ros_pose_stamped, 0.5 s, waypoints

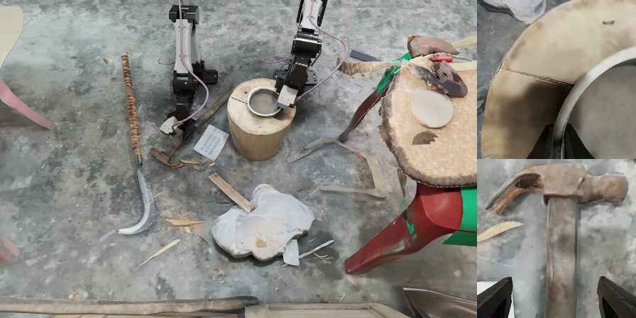R 343 -278 81, 38 -26 -89, -56 -83 1, 61. L 337 116 282, 35 -29 -89, -29 -94 19, 7. Camera 1056 -48 1297, -45 1 -89, 0 100 1
right_pose: {position: {x: 0.3430, y: -0.2780, z: 0.0810}, orientation: {x: 0.930, y: -0.281, z: 0.226, w: 0.072}}
right_gripper: {position: 0.0613}
left_pose: {position: {x: 0.3373, y: 0.1161, z: 0.2820}, orientation: {x: 0.964, y: -0.125, z: 0.199, w: 0.124}}
left_gripper: {position: 0.0068}

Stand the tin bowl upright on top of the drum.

right_pose: {position: {x: 0.3456, y: -0.2835, z: 0.0811}, orientation: {x: 0.924, y: -0.294, z: 0.233, w: 0.078}}
right_gripper: {position: 0.0607}
left_pose: {position: {x: 0.3337, y: 0.1094, z: 0.2751}, orientation: {x: 0.963, y: -0.136, z: 0.186, w: 0.140}}
left_gripper: {position: 0.0000}
